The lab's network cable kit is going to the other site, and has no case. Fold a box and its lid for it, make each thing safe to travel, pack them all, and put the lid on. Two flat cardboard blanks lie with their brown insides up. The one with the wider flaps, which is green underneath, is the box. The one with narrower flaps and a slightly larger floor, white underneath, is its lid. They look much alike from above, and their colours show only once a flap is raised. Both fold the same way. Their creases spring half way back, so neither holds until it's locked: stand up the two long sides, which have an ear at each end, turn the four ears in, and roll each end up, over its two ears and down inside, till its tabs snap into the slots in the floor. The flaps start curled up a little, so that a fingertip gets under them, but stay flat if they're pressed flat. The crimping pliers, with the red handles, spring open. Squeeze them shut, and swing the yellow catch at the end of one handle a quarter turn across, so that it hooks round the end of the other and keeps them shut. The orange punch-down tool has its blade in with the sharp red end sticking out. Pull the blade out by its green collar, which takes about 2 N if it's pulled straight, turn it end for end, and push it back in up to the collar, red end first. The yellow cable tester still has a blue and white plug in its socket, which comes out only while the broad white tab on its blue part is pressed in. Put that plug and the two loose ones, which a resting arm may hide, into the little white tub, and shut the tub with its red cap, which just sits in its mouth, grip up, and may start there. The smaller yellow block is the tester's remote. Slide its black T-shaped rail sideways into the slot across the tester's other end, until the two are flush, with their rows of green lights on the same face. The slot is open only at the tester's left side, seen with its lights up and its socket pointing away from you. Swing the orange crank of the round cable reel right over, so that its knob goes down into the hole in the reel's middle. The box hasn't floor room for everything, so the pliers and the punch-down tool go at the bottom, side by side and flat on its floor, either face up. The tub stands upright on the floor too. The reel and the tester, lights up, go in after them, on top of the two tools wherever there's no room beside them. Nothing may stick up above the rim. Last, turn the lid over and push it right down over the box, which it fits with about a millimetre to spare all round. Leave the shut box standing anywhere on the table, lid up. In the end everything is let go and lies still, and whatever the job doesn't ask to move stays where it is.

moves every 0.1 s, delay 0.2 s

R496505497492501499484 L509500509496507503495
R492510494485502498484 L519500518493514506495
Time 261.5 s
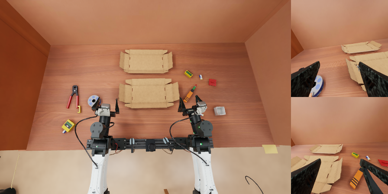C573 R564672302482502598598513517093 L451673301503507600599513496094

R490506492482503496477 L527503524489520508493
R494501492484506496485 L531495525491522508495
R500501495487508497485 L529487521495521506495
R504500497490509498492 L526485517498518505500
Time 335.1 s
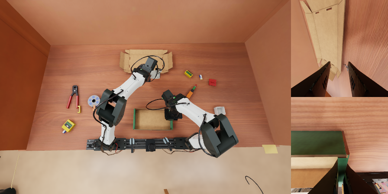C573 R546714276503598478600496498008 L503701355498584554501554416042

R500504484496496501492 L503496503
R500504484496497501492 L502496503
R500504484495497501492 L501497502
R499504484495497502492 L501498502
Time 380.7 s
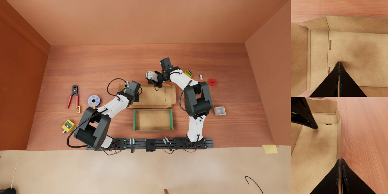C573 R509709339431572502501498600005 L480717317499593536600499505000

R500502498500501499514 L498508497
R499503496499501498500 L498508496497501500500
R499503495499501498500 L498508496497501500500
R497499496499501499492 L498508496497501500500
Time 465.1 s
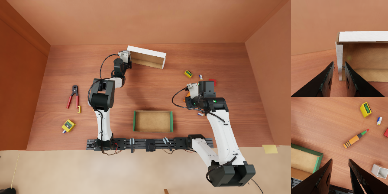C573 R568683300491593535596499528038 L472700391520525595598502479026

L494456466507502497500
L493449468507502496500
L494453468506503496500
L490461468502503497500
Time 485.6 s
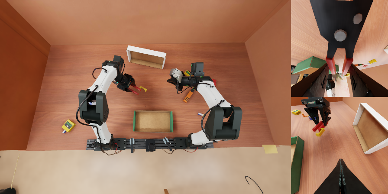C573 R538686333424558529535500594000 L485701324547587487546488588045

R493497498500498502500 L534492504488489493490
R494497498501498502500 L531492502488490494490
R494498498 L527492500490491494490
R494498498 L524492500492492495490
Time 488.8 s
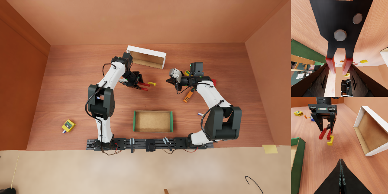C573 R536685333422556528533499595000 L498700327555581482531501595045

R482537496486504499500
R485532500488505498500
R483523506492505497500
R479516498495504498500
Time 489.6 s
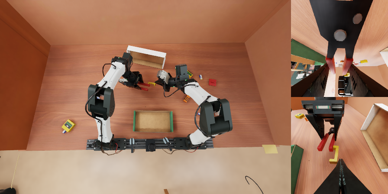C573 R518693330420555523530504595000 L497700327555581481531501595045

R487505473498504498500
R481513479495503497500
R478520485493503497500
R487518493494504497500
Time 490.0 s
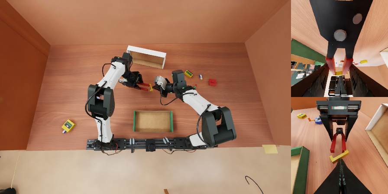C573 R514692322420555524531503595000 L497700327555581482530501595045

R498518497494505496500
R510504498496504497500 L504498499
R519491498498503498500 L504498499
R525476499501503499500 L503498499
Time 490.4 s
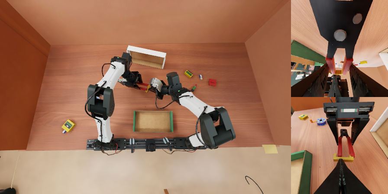C573 R509693320420555524531505595000 L496700327554582482530501595045

R528461504506502501500 L502499499
R536454505507501501500
R544450505507500501500
R531465507507499501500
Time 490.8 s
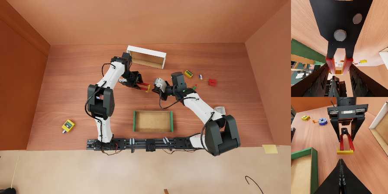C573 R517685317422558523534509594000 L497699327556581482530501595045

R514482508508498500500
R504497504504498499500
R504501503
R504501503
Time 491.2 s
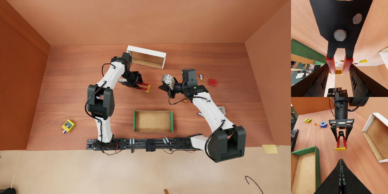C573 R524677318421556525533505594000 L497699327556581482530501595045

R504501503
R504501503
R504501503
R504501503
R504500504
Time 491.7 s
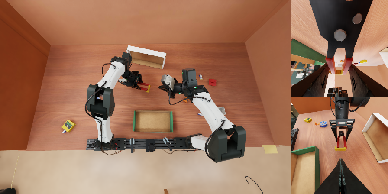C573 R524678318421556525532504595000 L497699327556581482530501595045

R503500503
R502500503
R502500503
R502500503
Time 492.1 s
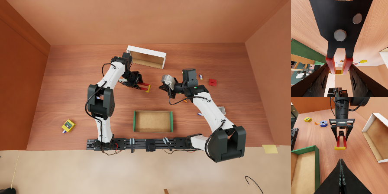C573 R524677318421556525532504595000 L497699327555581482530501595045

R502500503
R502500503
R502500503
R502501503
R502501502
R501502501
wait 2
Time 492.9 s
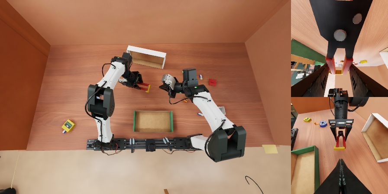C573 R525677318421556525533504594000 L497700327555581482530501595045

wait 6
R507504497498504498514 L502495497502504501490
R514507494495508496506 L505489493505508501490
R520510490493512494500 L507484491507512501490
R522511486491514494500 L507479491509515500490
R527511484490517492507 L505480491511519501490
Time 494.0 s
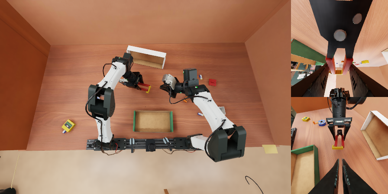C573 R527679318424559527537505593002 L498699325553582480535501594045

R531511483489520491507 L503482492513522501490
R534510483489522489510 L502485491514525501490
R535510483489523489506 L501487491514526501490
R536511484489524488508 L501490492514527502490
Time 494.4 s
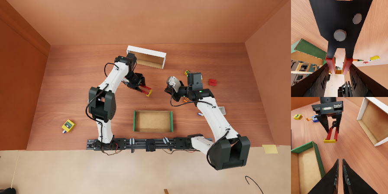C573 R535680314433567532550509586010 L500695320548584476549497587045

R537512484488525488506 L501491492513528502490
R538510485489525488508 L500494489512528502490
R538507487491525488506 L499497487511528502490
R538502489492525488508 L497499485510528502490
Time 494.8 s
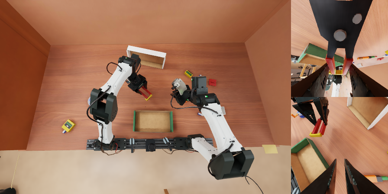C573 R546681309451579537571511569021 L501694315538588471572491569045

R538498491493525488506 L495501482508528503490
R539498491494525488508 L495502481507528503490
R539497491495525488506 L495503482507528503490
R539499489494525488508 L496502484507529502490
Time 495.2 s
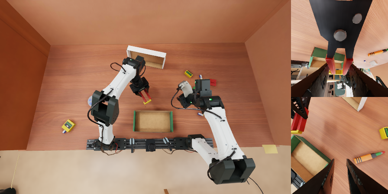C573 R555682304467587537584509553030 L502693310530590470586488550045

R538499489493525488506 L495501484507529502490
R526500493496517491500 L495501485506529502490
R513500498499509494500 L495501484506529503490
R506500499500504497500 L495501485506529502490
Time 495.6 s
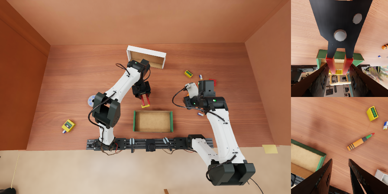C573 R565683300485593534594503533039 L502694305520593468596487524045

R504499499501503498500 L495500485505529502490
R503499499 L494500485504529502490
R502499499 L495501486504529503490
R502499499 L495501486504529503490
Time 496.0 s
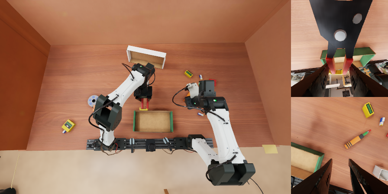C573 R567683300488593534596501530039 L503694300509595469599488493045

R502499499 L495501486504529503490
R502499499 L494500486503529503490
R502499499 L494500486502529503490
R502499499 L494500487502529503490
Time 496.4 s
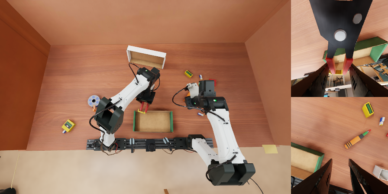C573 R567683300489593534596501529039 L504694295499596471593491466045

L494500487501529503490
L494500487501529503490
L494501487501529503490
L494501487501529504490
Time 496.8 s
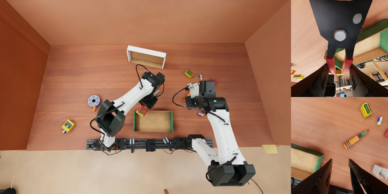C573 R568683300490593535596500528039 L504694291491596474583493444045

L495502487500529504490
R499502499 L496502488500529504490
R499502499 L496503488500529504490
R500502499 L496504488501529503490
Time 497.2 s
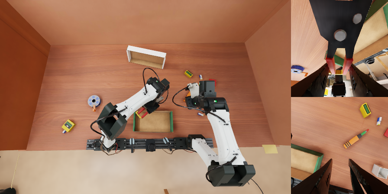C573 R568683300490593535596500527039 L505694286482596478564494424045

R500502499 L496505488501529503490
R500502499 L498509489501529503490
R500502499 L499511491501526503490
R500502499 L498510495500520503490
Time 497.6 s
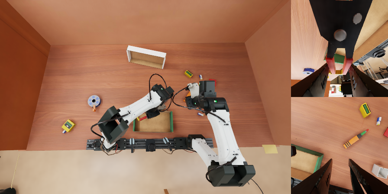C573 R568683300490593535596500527039 L505696280474595483541495409045

R500502499 L497509497500516503490
R499502499 L498509499501513503490
R499502499 L498510498500512503490
L498510498500510503490
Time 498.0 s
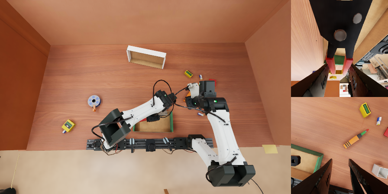C573 R568683300490593535596500527039 L506699277469594489522496402045

L498510499500510503490
L498511498500509504490
L498510499500508503490
L497509500499506503490
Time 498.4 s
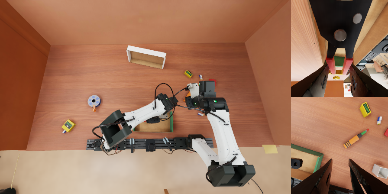C573 R568683300490593535596500527039 L506700276468594491515496401045

L496508501499505503490
L497507502499504503490
L497507502499503503490
L497507502500503503490
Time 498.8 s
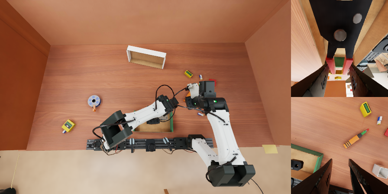C573 R568683300490593535596500527039 L507701275467594492511496401045

L497507502500503503490
L497507502500503503490
L497507501499503503490
L497507501499502503490
L497507501499502503490
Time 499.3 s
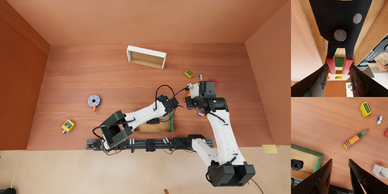C573 R568683300490593535596500527039 L506701275467594493510496401045

L498507502499502503490
L498507502499502503490
L498507502500502502490
L498520503499503504490
L497533504498504506490
L495539503497504507490
L492540501497504508490
L492535500498504507490
L493531500498503506490
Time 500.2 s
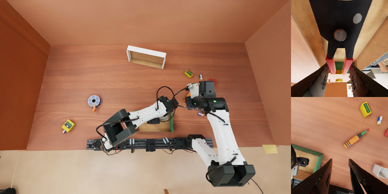C573 R568683300490593535596500527039 L507708276467594493509496401045

L492526500498503505490
L492524499498503505490
L492522499498503505490
L492521499498502505490
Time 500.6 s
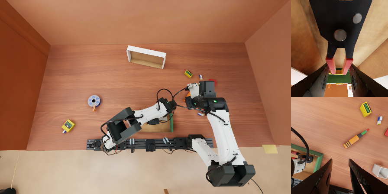C573 R568683300490593535596500527039 L507715276466594493509496400045

L494512499498501504490
L497503499499500502490
L498503500
L498503501
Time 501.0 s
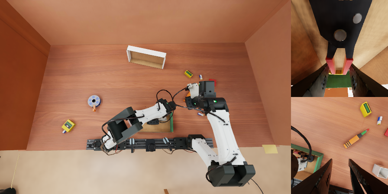C573 R568683300490593535596500527039 L507717276466594493509496400045

L498503501
L498503501
L498503501
L498503501
L498503501
L498503501
L498503501
L498503501
L499503500
L499503500
L499503500
R504502504498504500500 L499503500
R508504509496508500500 L499503500
R512506513495511500500 L499502500500500501514
R514504517495513500500 L499501500500500500512
R518500522496517501500 L500501501500500500510
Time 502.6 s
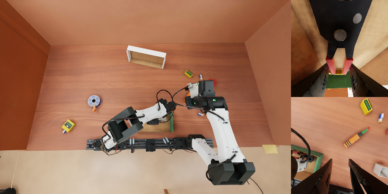C573 R568685300491594532597501524039 L507717276466594493509496400046

R521501526496521501500
R520501524496521501500 L501486502501501500500
R518501521496519501500 L503471503501502499500
R517500519497518500500 L507458506503502497500
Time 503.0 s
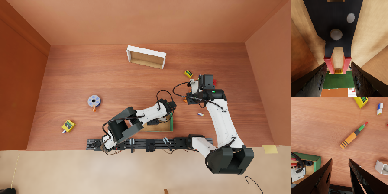C573 R572688305495597525600503509039 L507717276465593493509496400056

R514499515498514500500 L511462508504502494500
R515500515497514500500 L507458509505499493500
R516501516496516501500 L500454508504497494500
R517502517495517501500 L498451509505495494500
